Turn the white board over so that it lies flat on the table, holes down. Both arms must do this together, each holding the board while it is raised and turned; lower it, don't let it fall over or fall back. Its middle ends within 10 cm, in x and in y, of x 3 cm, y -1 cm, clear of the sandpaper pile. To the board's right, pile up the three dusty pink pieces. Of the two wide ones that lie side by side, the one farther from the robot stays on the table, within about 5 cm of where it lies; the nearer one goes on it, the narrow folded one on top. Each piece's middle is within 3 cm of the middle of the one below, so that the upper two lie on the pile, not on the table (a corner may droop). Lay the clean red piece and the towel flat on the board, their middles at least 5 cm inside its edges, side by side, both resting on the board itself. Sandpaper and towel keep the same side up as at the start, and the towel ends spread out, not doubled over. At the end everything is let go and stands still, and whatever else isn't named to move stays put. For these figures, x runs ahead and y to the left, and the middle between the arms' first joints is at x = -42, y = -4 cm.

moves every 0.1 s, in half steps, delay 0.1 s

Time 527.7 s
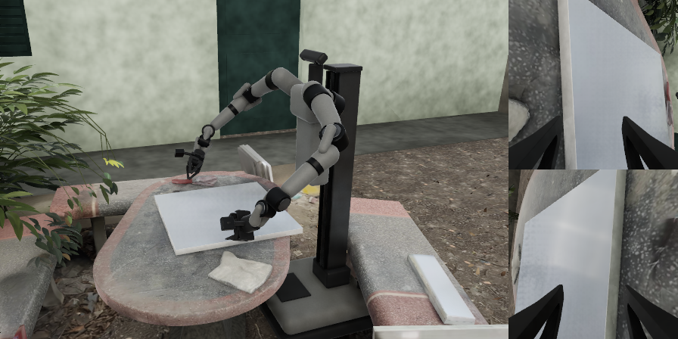C519 R424680748477552418470577557050e495593806 L475679611428551546485423562049e567595622

hold
R500500506503494503500 L503500497496504500500
R498500512505488508500 L507500494492508499500
R495496519508478514500 L510496491487514501500
R490494522511472517500 L512492485483516500500
R487492523512470519500 L516492480479518499500
R488492521512468519500 L514490480477520500500
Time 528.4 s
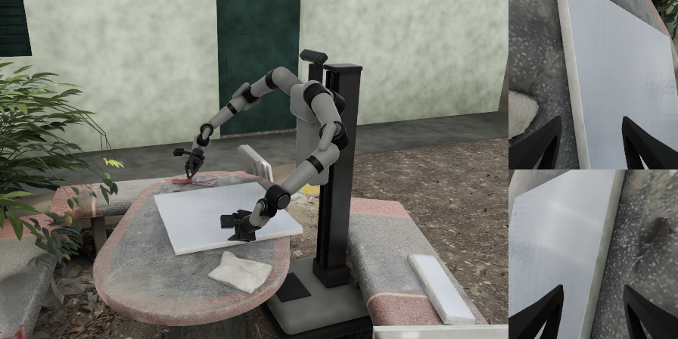C519 R424681754487558419452567556050e494593805 L479679610435558549492431572049e567594622

R489494524512468519500 L513490482476522502500
R487492523512468519500 L513492483476522502500
R487492523511468521495 L515492482477522500495
R485492522511468521495 L515492482478522500495
R487494523512468519500 L513490482478522502495
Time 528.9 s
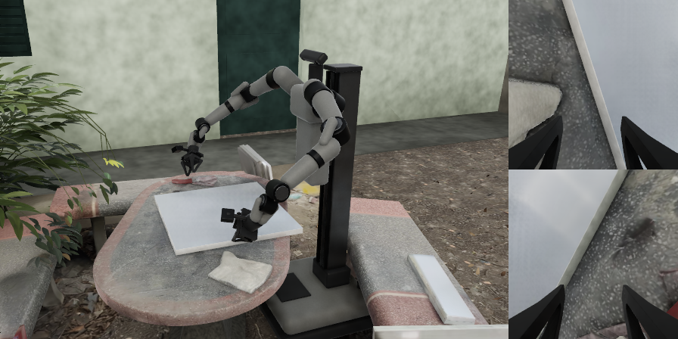C519 R422681762501568427425549544045e492592803 L484679605446569547508448585044e568589621

R487496523514468520500 L515492482476522502500
R488496521512466519500 L515494482477522500500
R490496522512466519500 L513494482477522500500
R489498524512468519500 L513494482476522502500
R491498524512468519500 L515494484478522502500
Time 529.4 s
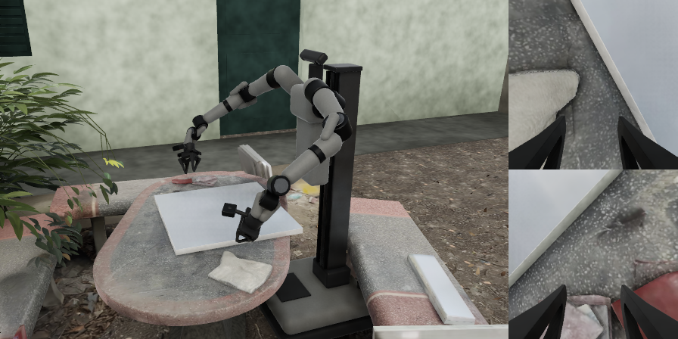C519 R421682769509578438408531525045e491592801 L488678601455579541525467591042e570586621

R491498524512466519495 L517494483478522500495
R491498524512466519495 L518494481477522500495
R489498524512466519500 L513494482477522500500
R491500524513468518500 L513496482477522500500
R492502522513468518500 L513496482477522500500
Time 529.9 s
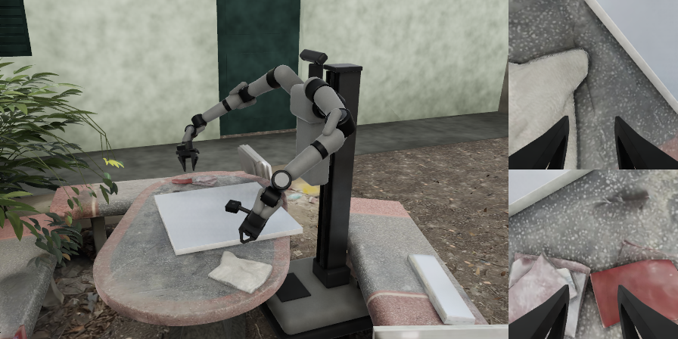C519 R419683776512586451401515502040e490592800 L493679597464587534541482589037e571583621

R492502521511470517500 L513498483478520500500
R493500512507480511500 L505496487486512503500
R494500511505484510500 L504496491489508502500
R495500509505482510500 L504498491489508502500
R495500509505484508500 L503498493490510503500
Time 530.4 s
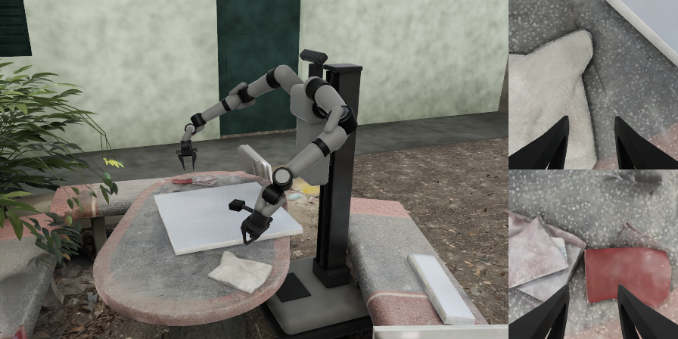C519 R418684781512591461402505483040e490593799 L496679594468591527551493586037e573581621

R495502507503488508500 L502496490490508503500
R497500503502490507500 L502496494493506502500
R496500505502490507500 L501498496493506502496
R497502507503488508500 L500496494491506501500
R495502507503490508500 L500496494493506502500
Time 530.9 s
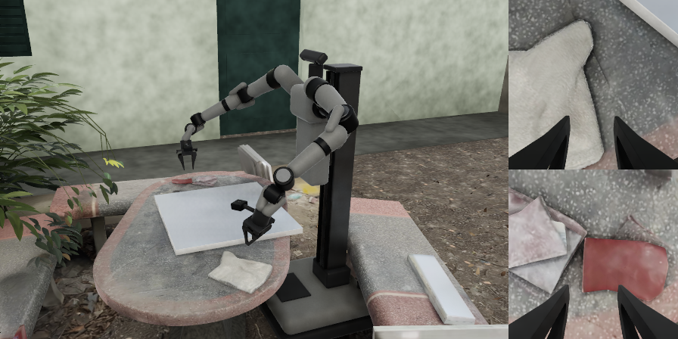C519 R417684783510594466404501474040e489593799 L498679593470592523556498583033e573580621

R497500501501496503500 L498496495495504502500
L497496497
L496496499
R499498497 L496496499
L495496496
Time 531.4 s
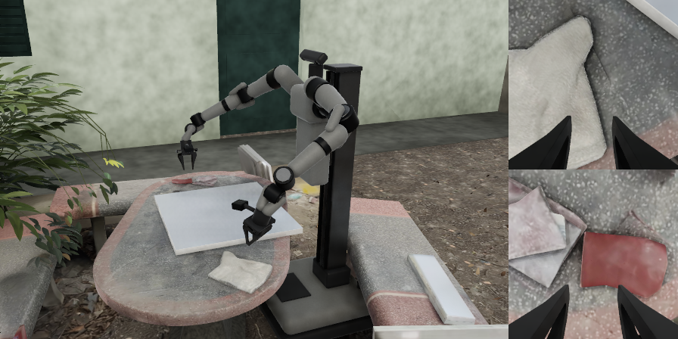C519 R417684783509594467404500472040e489593799 L498679593470593522557499582033e574580621

L496498499
hold
hold
R505510498499496502491 L496512500
R508520495499494502491 L495524502
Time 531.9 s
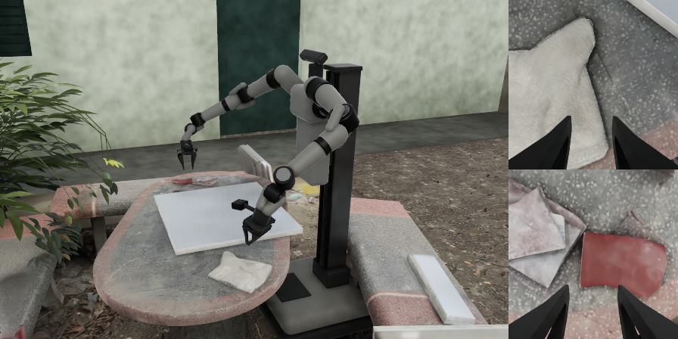C519 R417684783509594466404499471036e489594798 L497679592469593521558500582033e573581621

R514536497500494500488 L491546507
R517544494500494500493 L488562510
R515542493500496500493 L489568511
R513538494500496500500 L492570510
R503524497 L499550504
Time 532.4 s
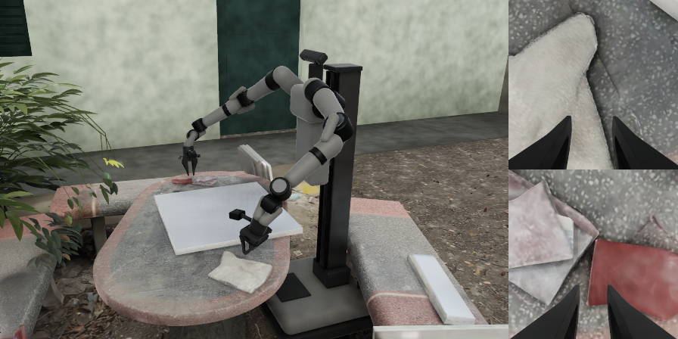C519 R420693782511594467406499467021e489598797 L494692594469593521558501581033e569588621

R501516498 L501532503
R501512498 L500516500
R503510499 L500510496
R503508499500500500479 L501508498500500500468
R500504500500500500479 L503508499502500501468
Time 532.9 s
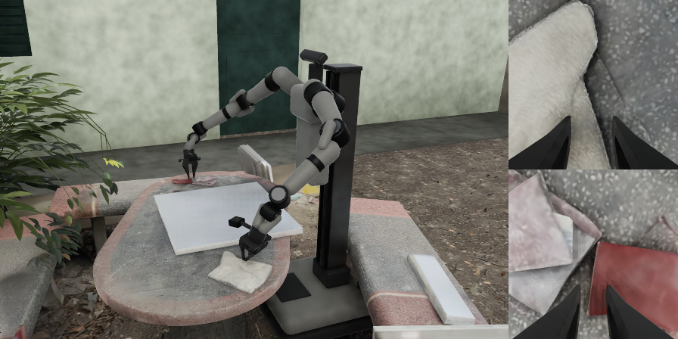C519 R421696782511594467406499467009e489600796 L494696594469593522559501581018e567592622

R498500499502500501492 L503506499502500501482
R500500500502498501492 L504504500501500498491
R500502500500500500492 L503504499501500498491
L502504501501498498491
R500484500 L502496501514500490491
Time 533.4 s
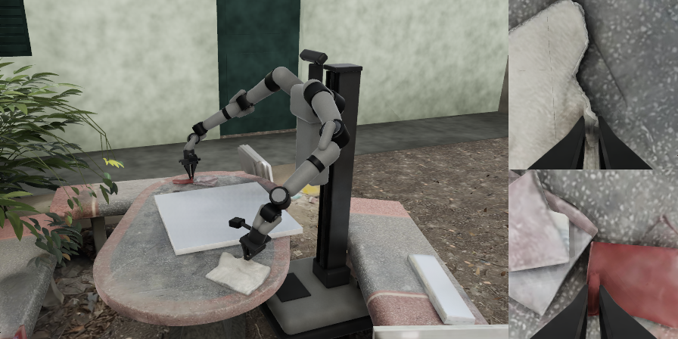C519 R420696782510594466406498467009e489599796 L494696594469593522559501581010e566594622

R502474501 L500488500529500481491
R496446499 L499482497529498481491
R489422507 L494476500525500484491
R488422508 L495480502522500487491
R491424507 L497476501520500486491
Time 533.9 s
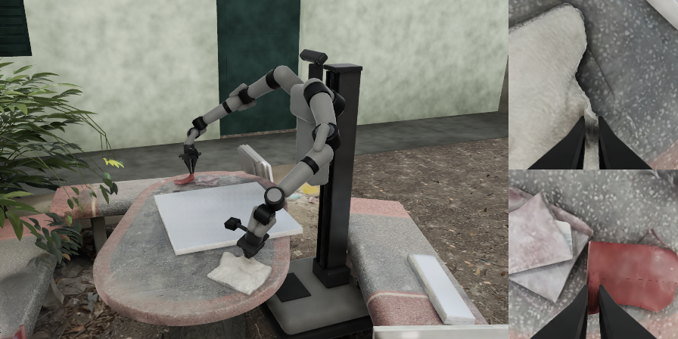C519 R420685781510594466406498466009e491592801 L495692593482589543557474578010e559596623

R500432504 L500476506520500486491
R500438504 L496474505517500489491
R496446505 L496478505514500492491
R499468504 L497488503508500495491
R502458501 L502472507
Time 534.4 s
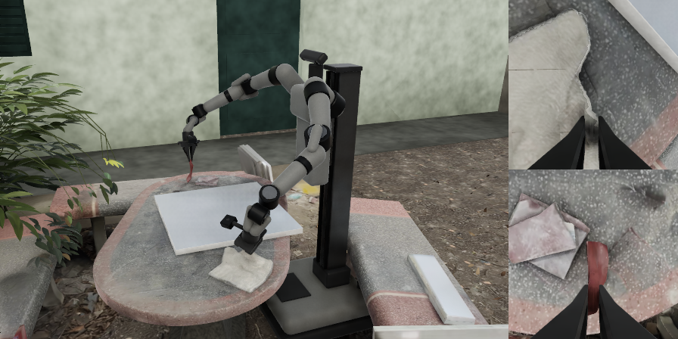C519 R420671781510594467406498466009e494582805 L495687595491583555554458573010e555596625

R503438499 L506450513
R497450503 L501456503
R492472503 L499476487
L498494495
R505504498
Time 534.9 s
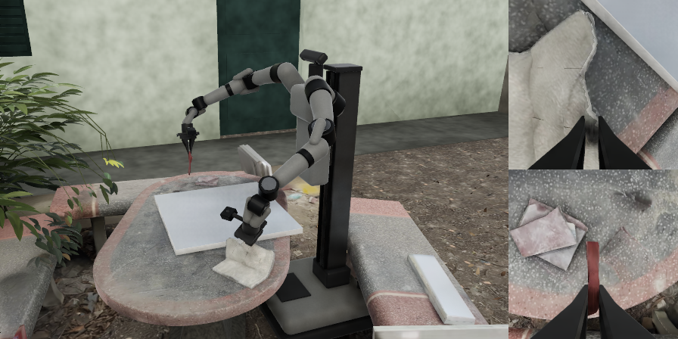C519 R420663782509594467406497466009e495577807 L496681596491583554555458573010e557592623

R505504498
R504502500
hold
hold
hold
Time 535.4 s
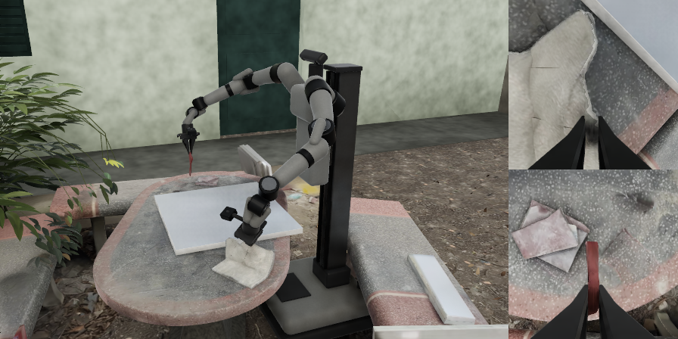C519 R420663781510594466406498467008e495578807 L496681596490583555554458573010e557592623

hold
hold
hold
hold
hold
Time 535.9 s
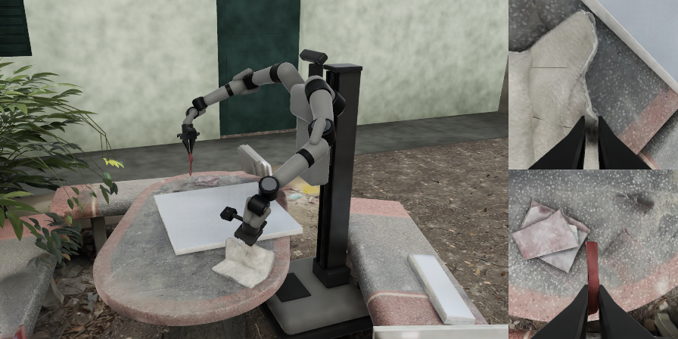C519 R420664781510594466406498467008e495578807 L496681596490583555554458573009e557592623

hold
hold
hold
hold
hold
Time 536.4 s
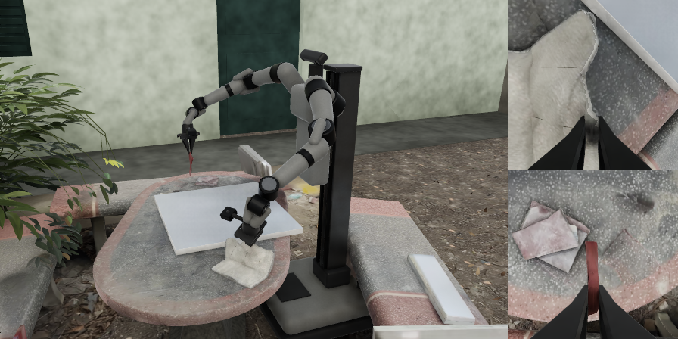C519 R420664781510594466406498467008e495578807 L496681596490583555554458573009e557592623

hold
hold
hold
hold
hold
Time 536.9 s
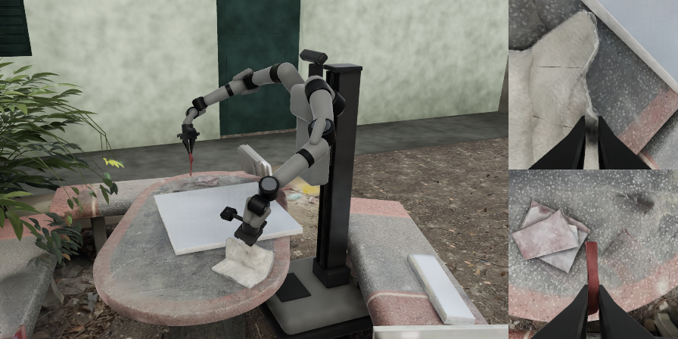C519 R420664781510594466406498467008e495578807 L496681596490583555554458573009e557592623

hold
hold
hold
hold
hold
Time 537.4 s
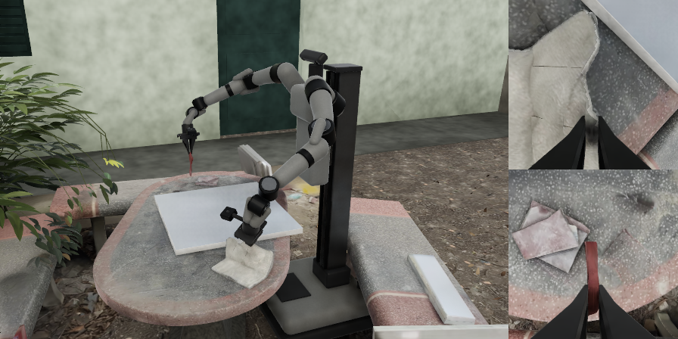C519 R420664781510594466406498467008e495578807 L496681596490583555554458573009e557592623

hold
hold
hold
hold
hold
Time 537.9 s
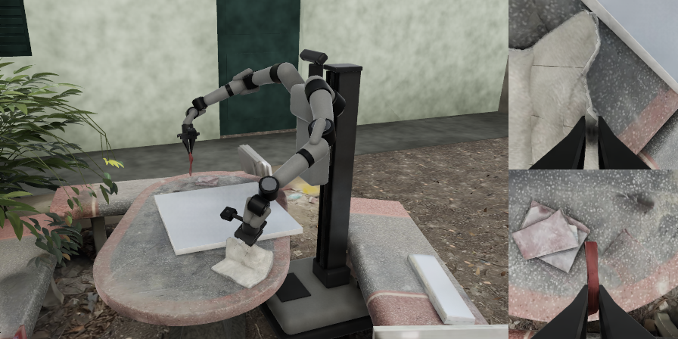C519 R420664781510594466406498467008e496578807 L496681596490583555554458573009e557592623

hold
hold
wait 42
R500500472500506500493 L509500516
R502500445500512500493 L518498530
R500496425499516502493 L524496543
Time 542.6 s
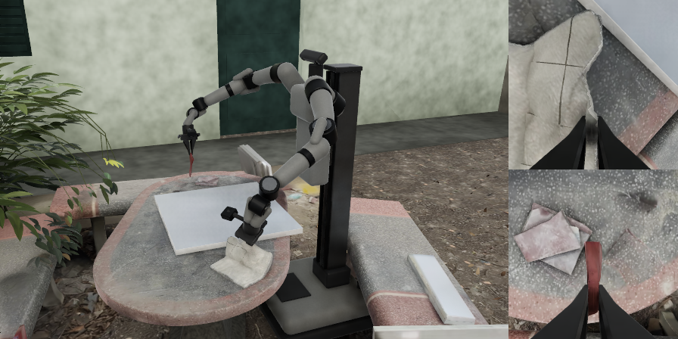C519 R422665778510594467404501471008e496577807 L497682600491583555554458573009e560590623

R494490421499516504493 L525494548
R495490428499516504493 L522492549
R502494428499516504493 L516494553
R509494426499516502493 L510494557497498503493
R508494428499514502493 L508494559
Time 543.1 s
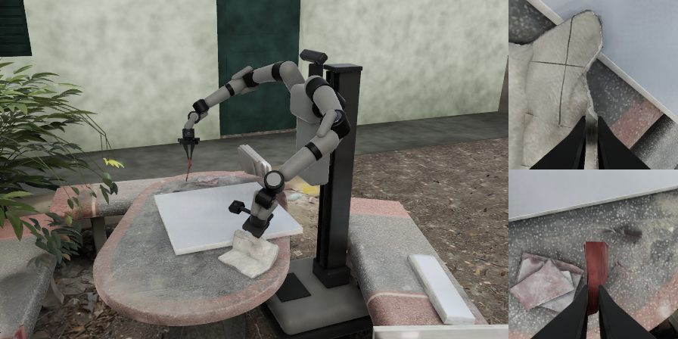C519 R423665760504594466401500487008e495575805 L502682614490583554554459573009e568584622

R512494428499514502493 L505496560495500502493
R518496430499516502493 L498498561493500502493
R521498433497512501493 L495498564
R519500432499512502493 L489500562497500503493
R521504433499516502493 L485502567
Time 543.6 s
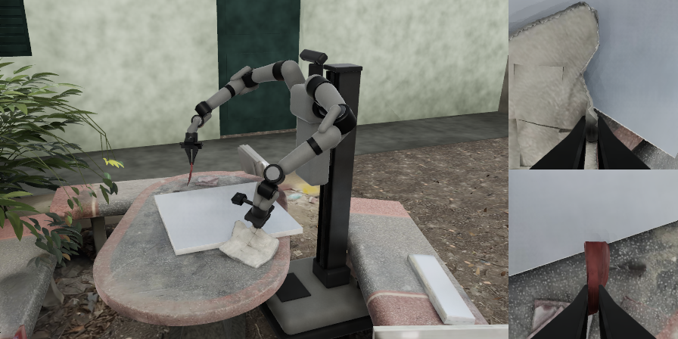C519 R428665742499594466400500502008e493575802 L501682632488585551554462575009e571580622

R524504430499514502493 L486502565497502503493
R531512441499518502493 L480504563495502502493
R540520451500522500493 L474504569
R542524458500522500493 L474504569499502504493
R549536467500518500493 L473508567497502503493
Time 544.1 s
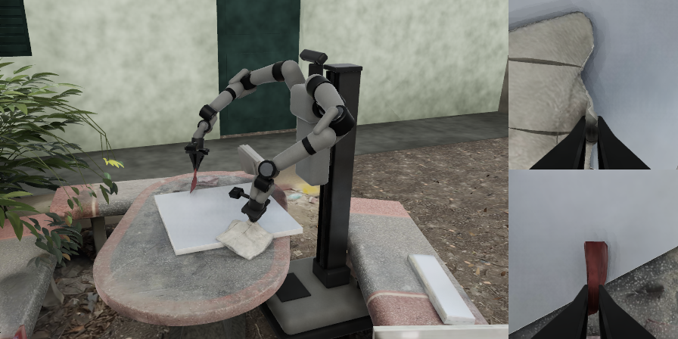C519 R436668730493594466402499518008e491578799 L497684646487587548555466577009e569582622

R553540473500514500493 L471512566
R553542479501510498493 L470510568499502502493
R550546476501506498493 L470512568
R549546473 L471516566499500502493
R550546474 L470518563
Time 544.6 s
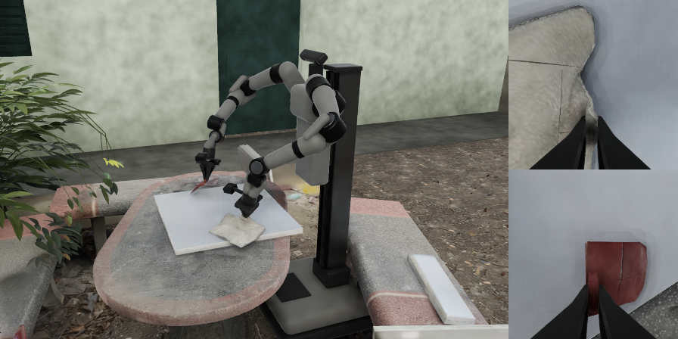C519 R448678724490594467403498526008e490585798 L490687660486588545555469578009e562589624

R550548474 L468516563
R546548475 L462512561
R538536478 L471508543
R529528481 L477506534
R516524485 L479506528
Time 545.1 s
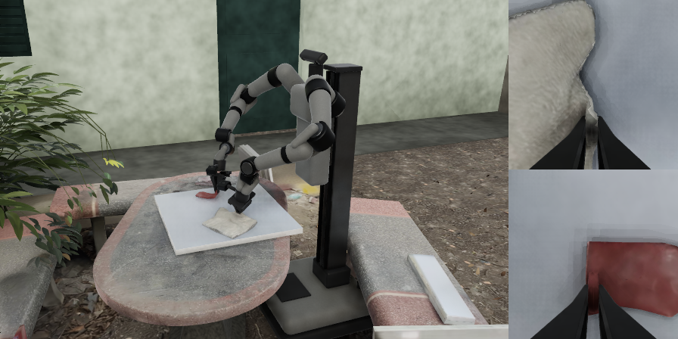C519 R459689719491594468403500525008e490593796 L483690674486588546556469577009e554597627

R509516488497502501523 L486506514497500501529
R503510497497502501523 L495500509500500500529
R495502502499502502518 L498500499500500500522
R493500502 L500502496
R493500502
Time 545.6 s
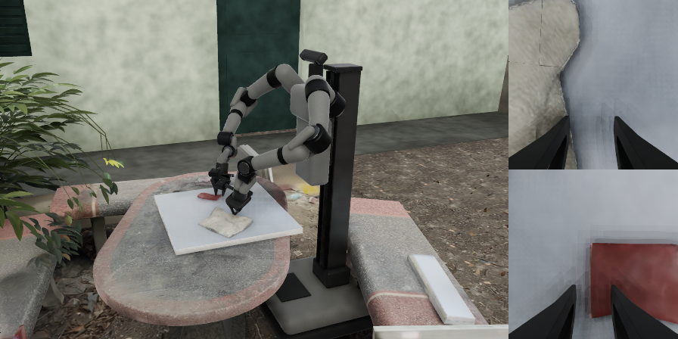C519 R460691717491594466403500525029e490595795 L482690676486588546556469577036e552598627

R493500502
R495500502
R496486500 L499486497
R498472499 L501470498
R498450499499500502521 L512438490498500499515
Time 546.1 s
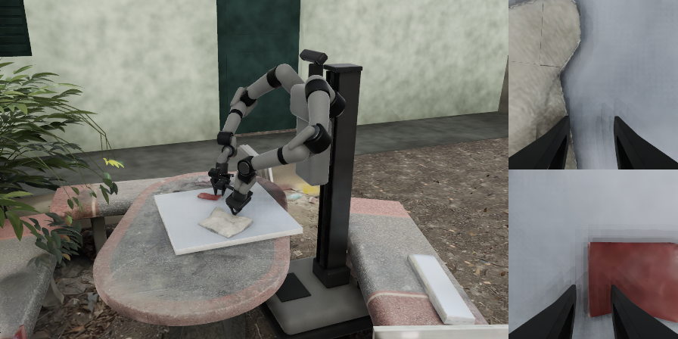C519 R460688717491594466403500526033e490593797 L483687675487588546555468577039e555594626

R497438501500500500521 L518412486499500502515
R499444515502500501533 L526416471499500502529e546440479
R500456523501500503523 L534436461497498501521
R505468527502500501513 L538448467500500500511
R504478523 L530462482
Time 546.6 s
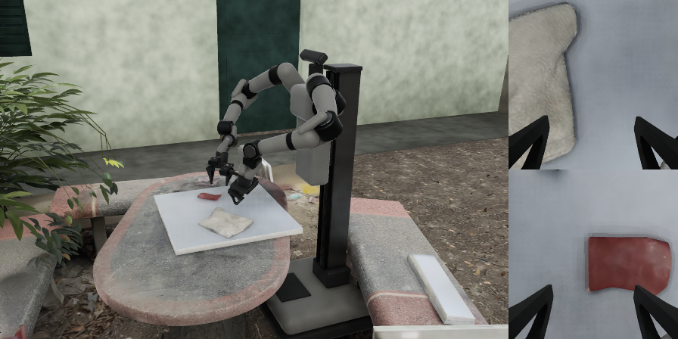C519 R460677720489594466404499526069e492586800 L489671669486589544555470578070e562585623

R506478524 L511478493
R509478527 L502492505
R506480528 L501496513
R503482520 L502494511
R503484514 L501496509
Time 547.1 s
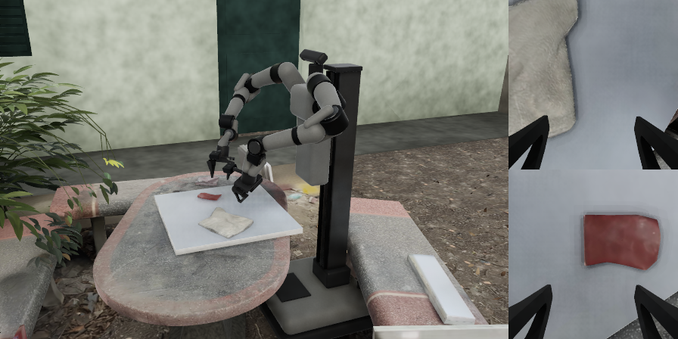C519 R461673727490594467404499527069e495580804 L491669667486589544555470578070e565581623

R505486510 L499498504
R505490508
R504490506
R504490506
R504490506
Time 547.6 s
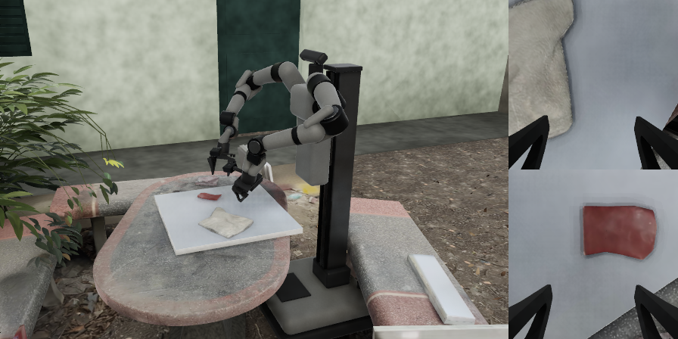C519 R461670730490594467404499527069e497578806 L491669667486588545555470578070e565581623

R502492505
R501494503
R503496499
R503496497
R503496497
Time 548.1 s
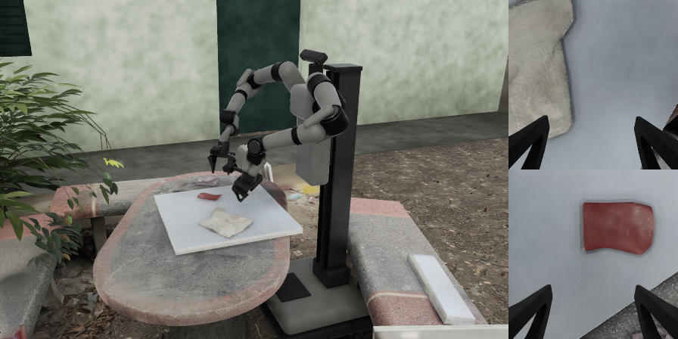C519 R461670730490594467404499527069e497577807 L491669667486588545555470578070e565581623

R501498498
hold
hold
hold
hold
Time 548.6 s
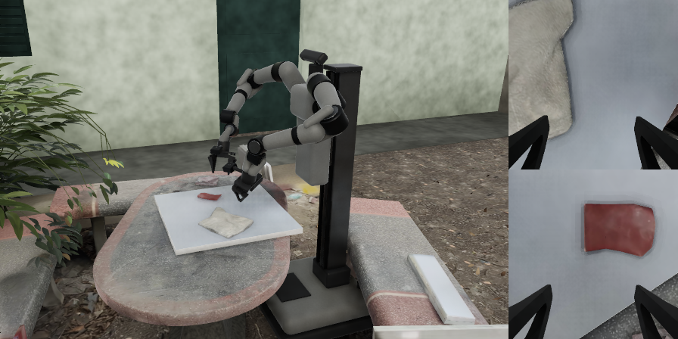C519 R461670730490594467404499526069e498576807 L491669667486588545555470578070e565581623

hold
hold
hold
hold
hold
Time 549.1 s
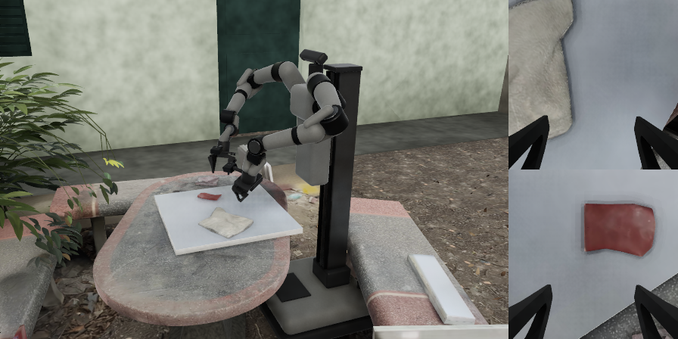C519 R461670730490594467403499526069e498576807 L491669667486588545555470578070e565581623

hold
hold
hold
hold
hold
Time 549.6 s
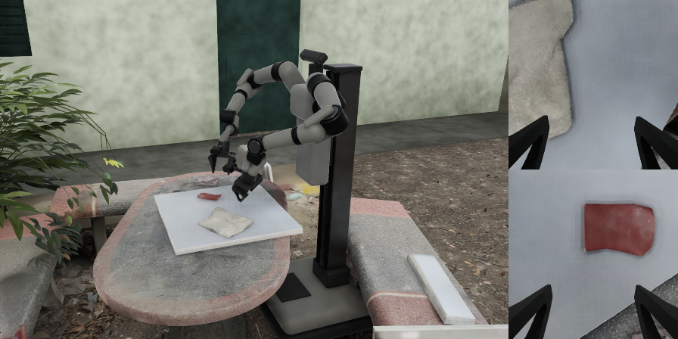C519 R461670730490594467403499526069e498576807 L491669667486588545555470578070e565581623

done
